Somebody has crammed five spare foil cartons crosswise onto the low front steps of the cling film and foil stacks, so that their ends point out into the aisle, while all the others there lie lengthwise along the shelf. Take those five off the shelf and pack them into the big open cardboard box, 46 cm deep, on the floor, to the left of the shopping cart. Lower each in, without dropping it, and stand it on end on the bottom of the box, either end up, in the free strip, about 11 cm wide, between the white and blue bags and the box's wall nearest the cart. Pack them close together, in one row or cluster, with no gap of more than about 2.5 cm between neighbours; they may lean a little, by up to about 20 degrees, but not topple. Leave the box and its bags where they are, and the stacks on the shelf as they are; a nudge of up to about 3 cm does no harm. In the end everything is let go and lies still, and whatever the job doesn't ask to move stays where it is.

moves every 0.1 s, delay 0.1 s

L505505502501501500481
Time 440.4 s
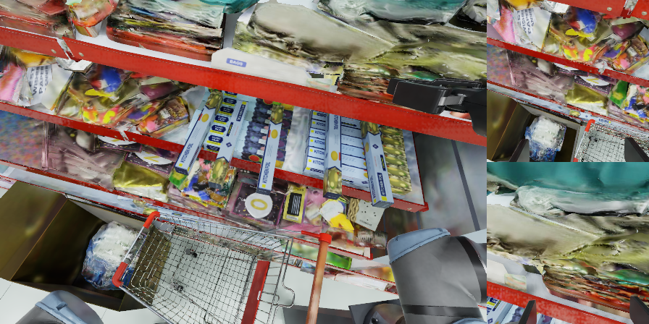C559 R569559319489553584599503511087 L384563298496587549600500508087

L510510505501501500481
L522522511503503501481
L533533516504504501490
L548548522507506502492
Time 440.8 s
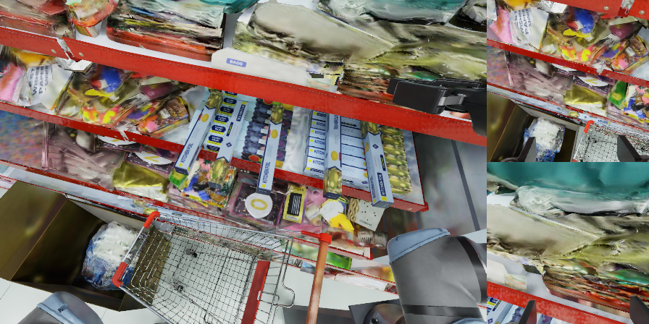C559 R569559319489553584599503511087 L385565299496587550600500507077

L560560527508507502500
L569570530510508501500
L576576531511509501500
L580579530512510500500
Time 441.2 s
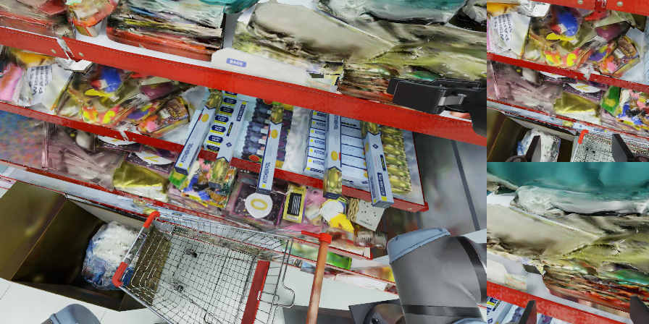C559 R569559319489553584599503511087 L399579306498583555600502501068

L582582529513510500500
L584582527513511499500
L586582524513511498500
L587582521513511498500
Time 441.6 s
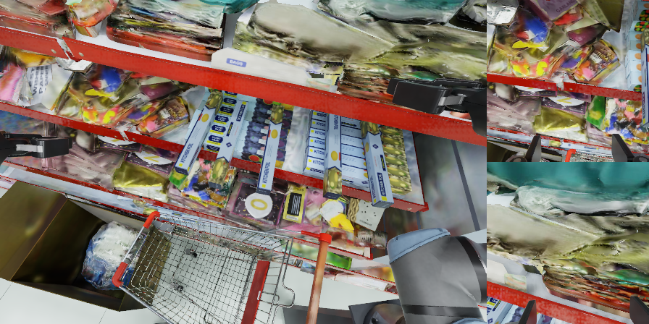C559 R569559319489553584599503511087 L418598314503577564600502493068

L588582518513511497500
L588581515513511497500
L587581512512511496500
L580574509511510496500
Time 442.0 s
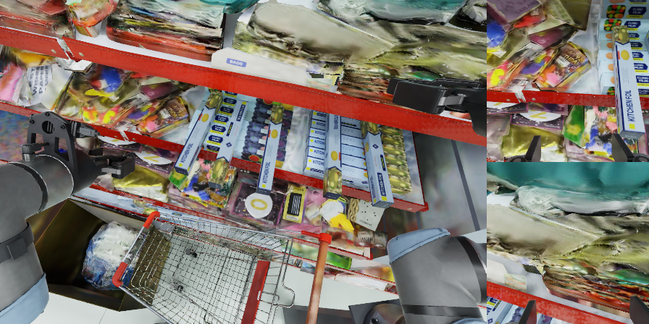C559 R569559319489553584599503511087 L436616319509571570599502485068

L573567506510509496500
L558553504508508497500
L545542502507506497500
L529528501505504498500
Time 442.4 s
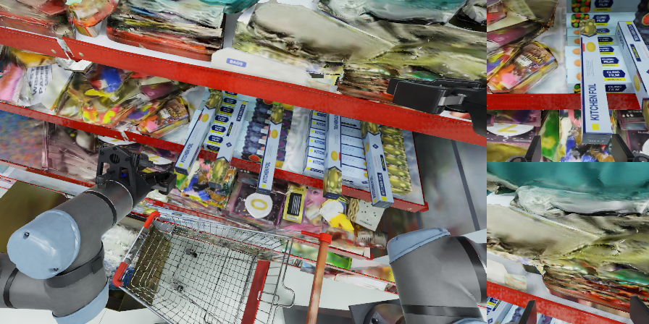C559 R569559319489553584599503511087 L456634322518563576597500476068

L518516501503502499500
L509508501
L505504501
L502501500
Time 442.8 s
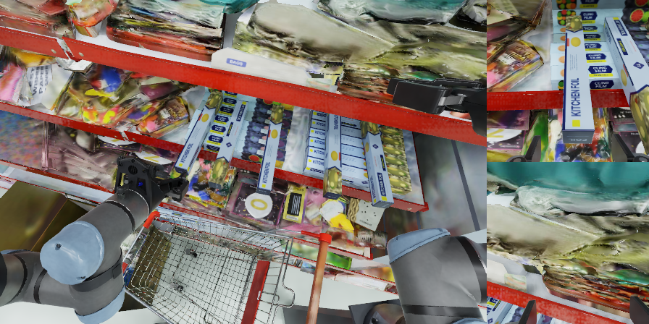C559 R569559319489553584599503511087 L461640322521560577597500474068

hold
hold
hold
hold
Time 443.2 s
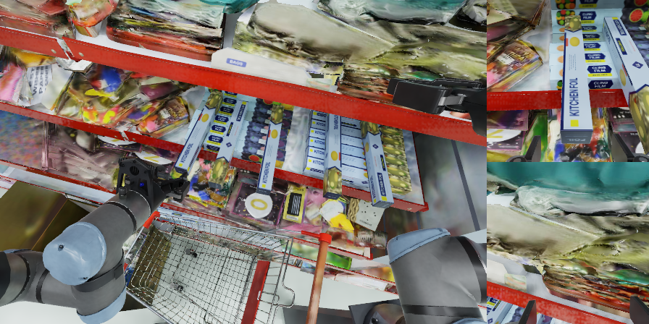C559 R569559319489553584599503511087 L462640322521560577597500474068

L502504505501501499500
L503508510502501499500
L507517521504501499500
L510524531505501499500
L512528536504501499500
L513530538504501499500
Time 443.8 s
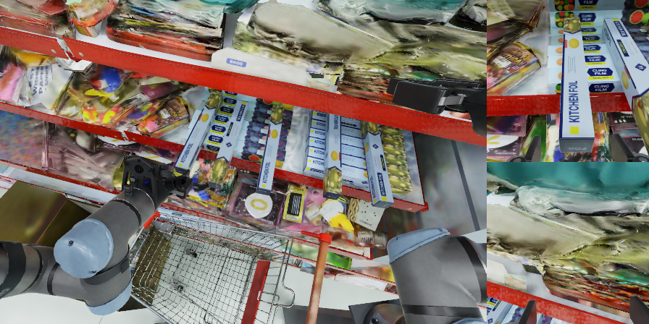C559 R569559319489553584599503511087 L463643327522558579596500473069

L511526534
L509522529
L506515520
L504510512
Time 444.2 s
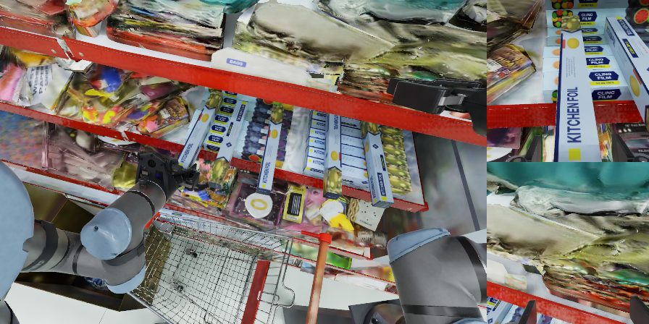C559 R569559319489553584599503511087 L466649335523556580596500472069

L502506506
L501503503
L500502501
hold
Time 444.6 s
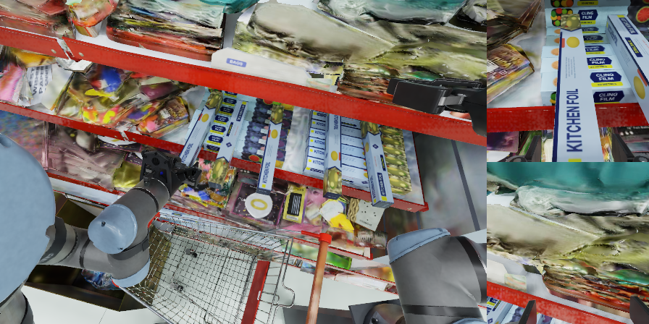C559 R569559319489553584599503511087 L467651337523555580596500472069

hold
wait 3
L500499500500500500460
L500499500500500500460
L500499500500500500460
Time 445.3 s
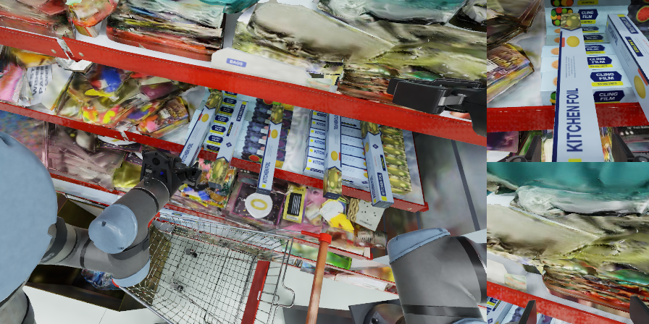C559 R569559319489553584599503511087 L467651337523555580596500472069

hold
L500499500500500500460
L500499500500500500460
L500499500500500500468
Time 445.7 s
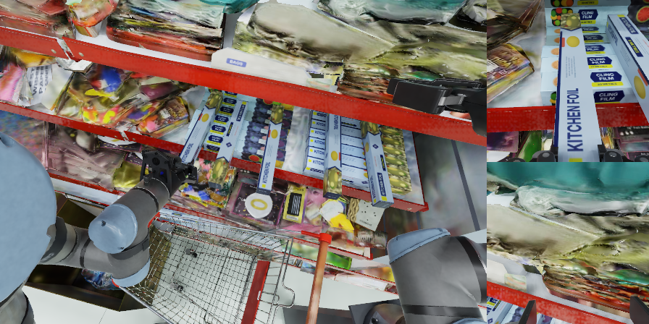C559 R569559319489553584599503511087 L467651337523555580596500472033

L500499500500500500467
L499494496500500500468
L498490492
L495481481499500500490
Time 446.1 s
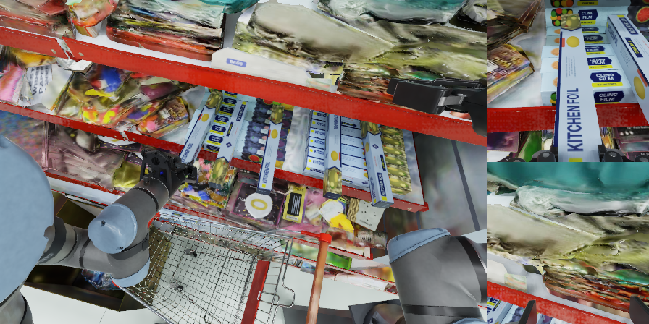C559 R569559319489553584599503511087 L467651337523555580596500472033

L493473471498499499490
L490464453494497499490
L488456438491495498490
L486454422487493497490
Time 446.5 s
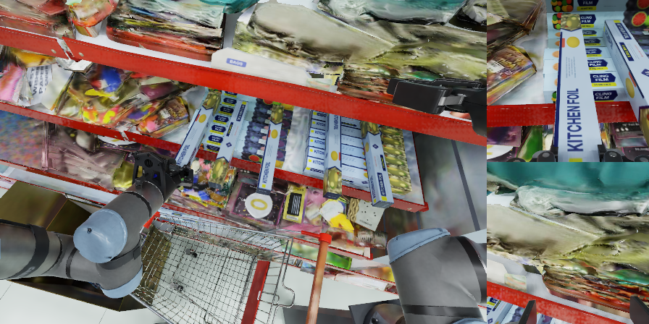C559 R569559319489553584599503511087 L465645331523557579596499473033

L484454409484491497490
L482460398480490496490
L480466392477489495490
L471485396472485494490
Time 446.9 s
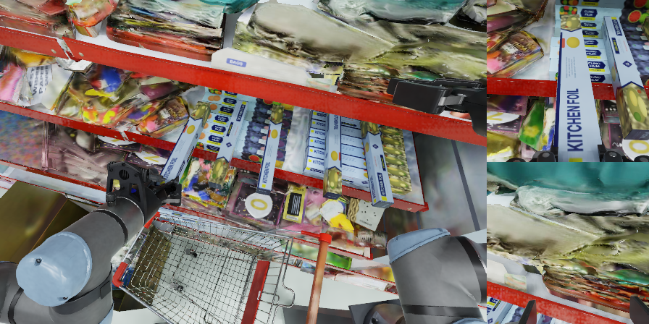C559 R569559319489553584599503511087 L462634314520564574598494479033

L462502402467481492490
L449525424463476491490
L440542444460472490490
L430554466459468488490
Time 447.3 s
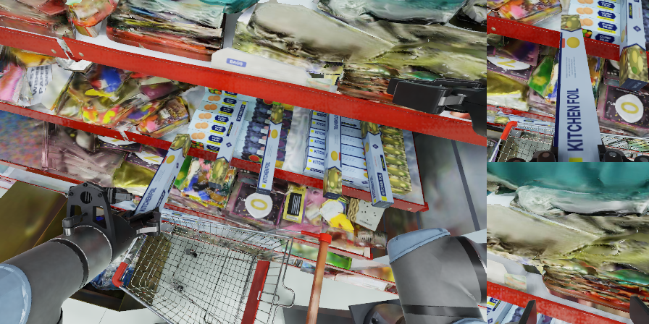C559 R569559319489553584599503511087 L453632289514581557599485497033

L424559484460465487490
L417561497462464486490
L412562505464463485490
L408562508466463483490
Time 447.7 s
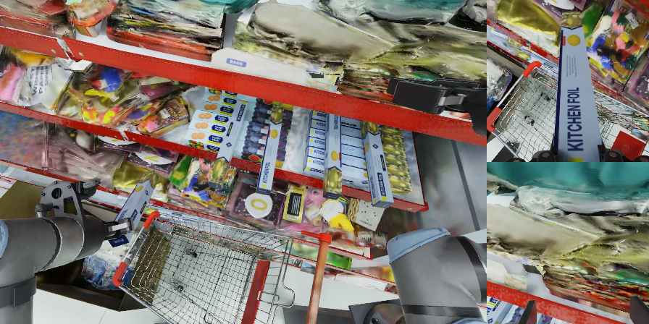C559 R569559319489553584599503511087 L435646284511595530593480530033

L405561509467463482490
L404562509469464481490
L404563509470464480490
L405566509472465480490
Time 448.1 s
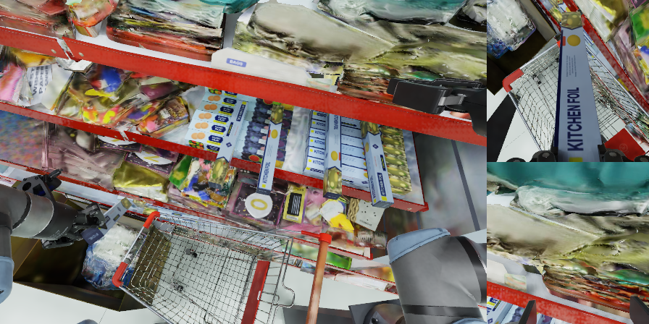C559 R569559319489553584599503511087 L416659286517598509579481559033

L407569509474466480490
L410573508475467480490
L413577506477468480490
L419584503479469481490
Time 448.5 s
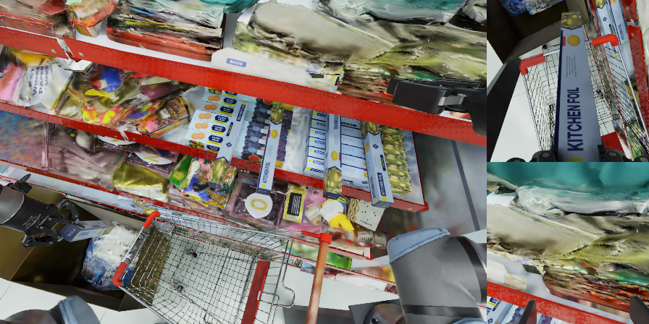C559 R569559319489553584599503511087 L390676288535593493552487585033

L425590501481469482490
L442597498485474486490
L457603497488479489490
L475599496492485493490
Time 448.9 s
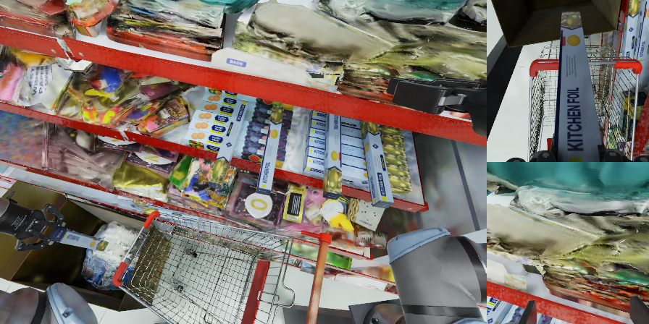C559 R569559319489553584599503511087 L372697289551585489528496596033

L488593495495490495490
L497575495497494497490
L502559495498497498490
L503539497
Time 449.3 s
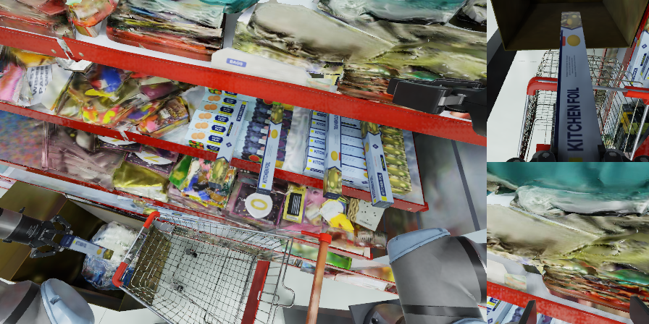C559 R569559319489553584599503511087 L368718288556582490518500598033

L503524498
L502514499
L501508499
L500504500
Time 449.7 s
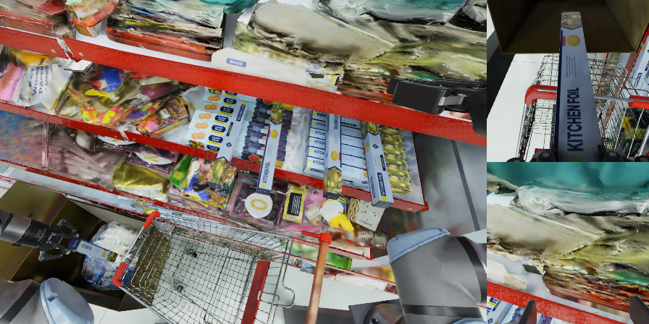C559 R569559319489553584599503511087 L368725287557582490517500599033

L500503500
hold
hold
hold
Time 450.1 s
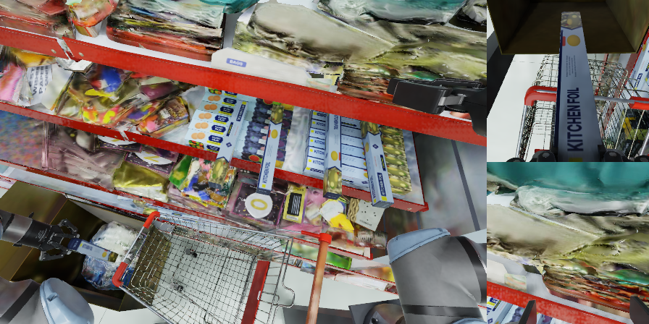C559 R569559319489553584599503511087 L368726287557582490517500599033

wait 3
L500505495
L501511491
L501525481
L503537472
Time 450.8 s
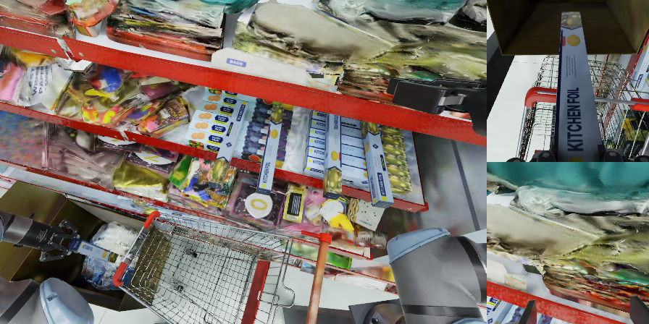C559 R569559319489553584599503511087 L368728287557582490517500599033

L504554463500499499490
L505567456
L507579453
L509586453500499498490
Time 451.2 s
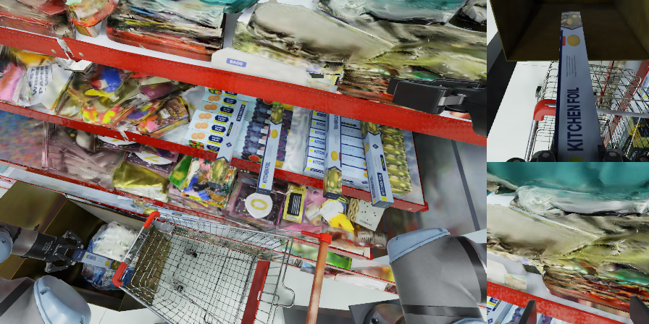C559 R569559319489553584599503511087 L368737280557582490517500599033

L510592458
L512595462
L514598470
L515600476
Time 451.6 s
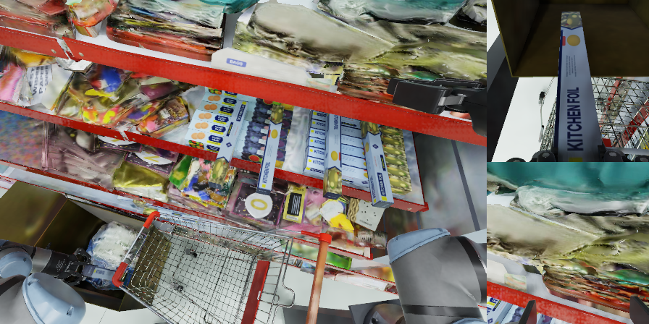C559 R569559319489553584599503511087 L370758269558581491516500599033

L516602483
L517603488
L517603492
L516604494
